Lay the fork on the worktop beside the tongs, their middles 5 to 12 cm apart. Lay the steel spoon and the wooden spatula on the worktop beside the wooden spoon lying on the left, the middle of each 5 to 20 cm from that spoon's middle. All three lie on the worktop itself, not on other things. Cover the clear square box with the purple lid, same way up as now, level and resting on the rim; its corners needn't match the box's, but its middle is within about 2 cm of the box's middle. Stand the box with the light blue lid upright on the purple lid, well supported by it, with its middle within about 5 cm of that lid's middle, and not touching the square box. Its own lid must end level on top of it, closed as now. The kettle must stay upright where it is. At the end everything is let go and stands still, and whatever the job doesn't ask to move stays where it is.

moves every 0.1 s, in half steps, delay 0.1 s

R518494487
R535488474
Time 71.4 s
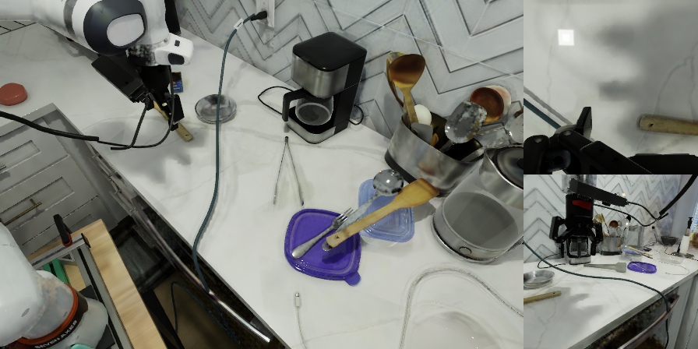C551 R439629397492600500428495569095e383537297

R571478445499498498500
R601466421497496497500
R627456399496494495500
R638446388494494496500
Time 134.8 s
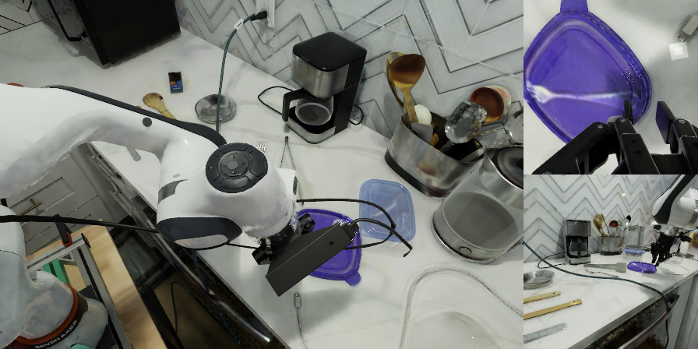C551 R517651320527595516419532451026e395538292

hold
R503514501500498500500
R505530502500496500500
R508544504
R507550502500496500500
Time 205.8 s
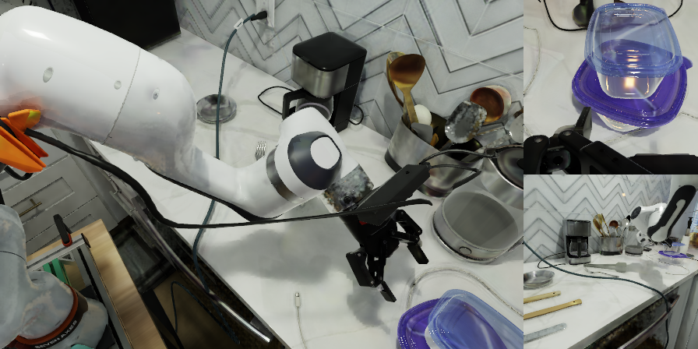C551 R566632296557551436425500433095e426547310

hold
hold
hold
hold
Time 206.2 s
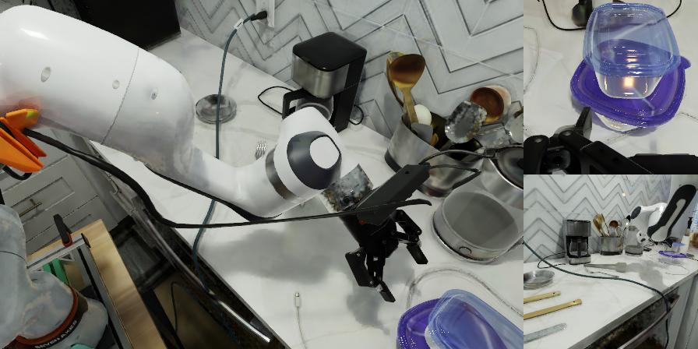C551 R565632295557551436425499434095e426547310

hold
hold
hold
hold
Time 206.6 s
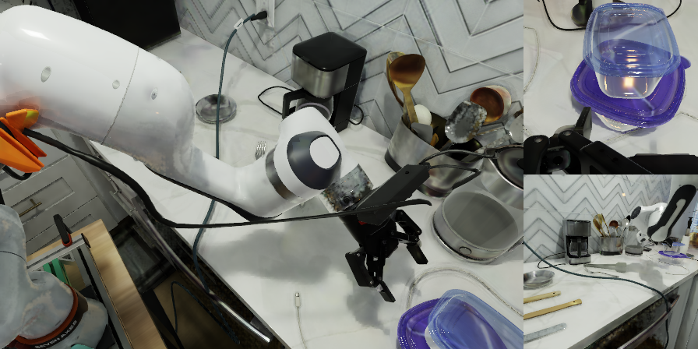C551 R565632295557551436425499434095e426547310

hold
hold
hold
hold
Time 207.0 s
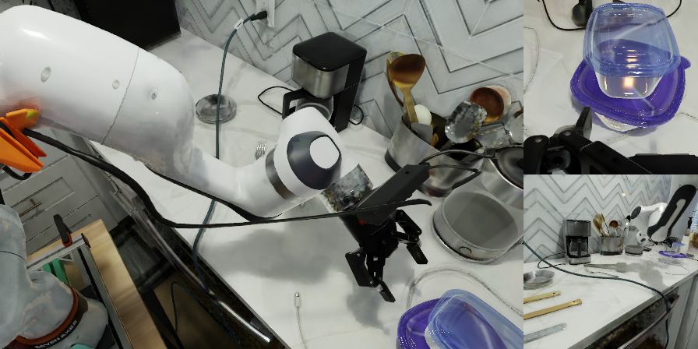C551 R565632295557551436425499434095e426547310

done
